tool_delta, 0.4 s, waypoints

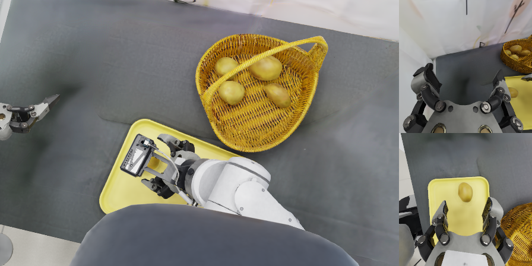R -86 944 102, -61 74 29, 43 1 90, 85. L -299 804 233, 44 28 85, 89 0 -46, 121. Camera 1034, 0 99 17, 100 0 0

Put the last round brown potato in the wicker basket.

R503498503501500499501
